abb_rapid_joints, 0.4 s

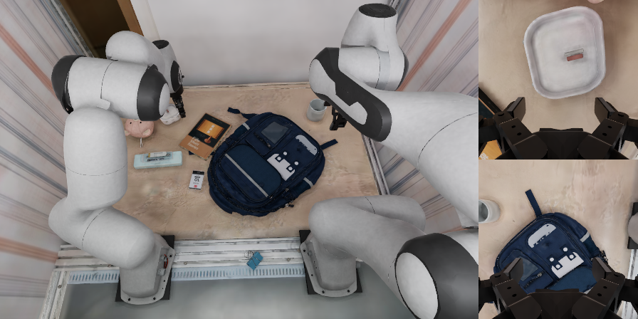R joints 1 -42 0 -153 0 112 46, 327 -300 312, 0 0 -100, -100 0 0, 85. L joints -25 34 19 -112 -18 142 -149, 608 235 43, -1 -1 -100, 94 33 -2, 85. Camera -163 -24 951, 48 1 -88, -3 -100 -2
T_ROB_R: MoveAbsJ [0.8,-41.6,0.2,-153.4,0.2,111.7,46.0], vmax, fine, tool0;
T_ROB_R: g_MoveTo 84.9;
T_ROB_L: MoveAbsJ [-25.5,33.9,19.1,-111.9,-18.5,142.2,-149.1], vmax, fine, tool0;
T_ROB_L: g_MoveTo 84.9;

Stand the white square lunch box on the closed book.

T_ROB_L: MoveAbsJ [-25.2,36.5,19.0,-111.0,-18.7,144.2,-147.3], vmax, fine, tool0;
T_ROB_L: g_MoveTo 84.5;
